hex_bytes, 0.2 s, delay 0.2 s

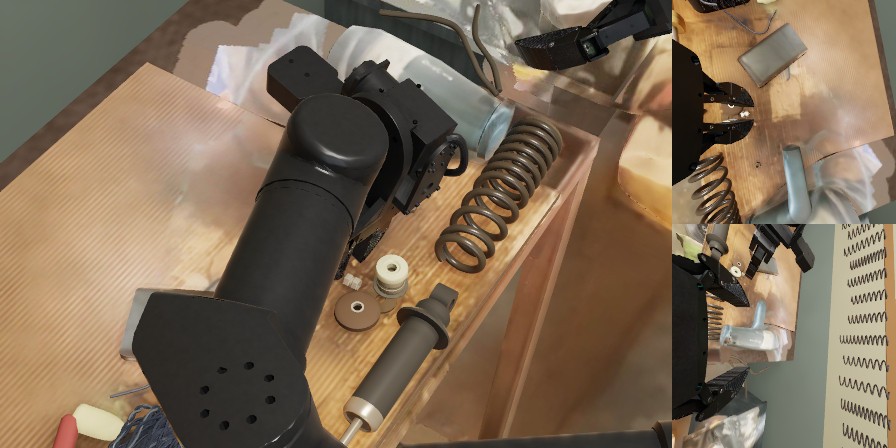R 191 689 819, -74 57 34, 41 -1 91, 105. L 9 840 640, -17 97 17, 71 0 70, 24. Camera 885, 0 78 63, 100 0 0

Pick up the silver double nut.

8008008008008008000007F07FF821800800800C6E
